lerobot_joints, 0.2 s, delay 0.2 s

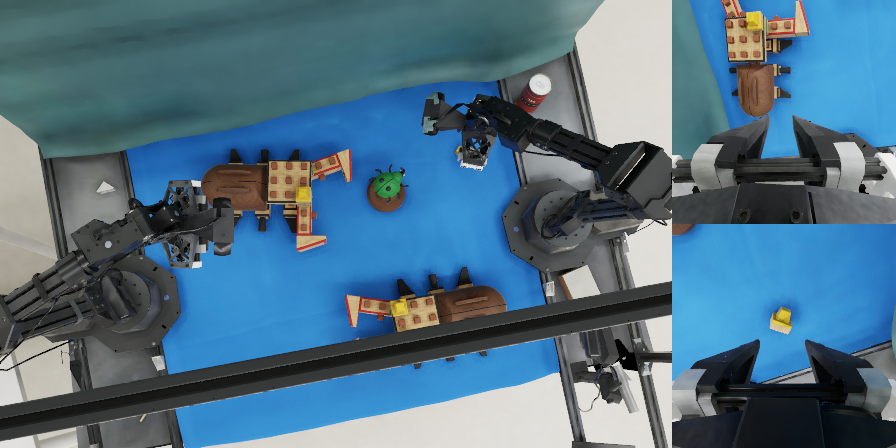R joints -54 -13 45 -3 56 -20, 199 -324 91, 3 -6 -100, 92 -40 5, 54. L joints 22 -35 29 -1 74 35, 86 241 272, 17 -32 -93, -96 17 -23, 26. Camera -193 47 1399, 20 -3 -98, -18 -98 0
{"right_j1.pos": -53.7, "right_j2.pos": -13.0, "right_j3.pos": 44.6, "right_j4.pos": -3.2, "right_j5.pos": 56.1, "right_j6.pos": -19.7, "right_grip.pos": 80, "left_j1.pos": 22.3, "left_j2.pos": -35.5, "left_j3.pos": 29.2, "left_j4.pos": -0.8, "left_j5.pos": 74.3, "left_j6.pos": 35.2, "left_grip.pos": 38}

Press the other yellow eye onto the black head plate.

{"right_j1.pos": -57.5, "right_j2.pos": -11.5, "right_j3.pos": 47.2, "right_j4.pos": 1.6, "right_j5.pos": 51.5, "right_j6.pos": -4.7, "right_grip.pos": 82, "left_j1.pos": 22.8, "left_j2.pos": -34.7, "left_j3.pos": 29.3, "left_j4.pos": -0.7, "left_j5.pos": 74.2, "left_j6.pos": 35.3, "left_grip.pos": 37}
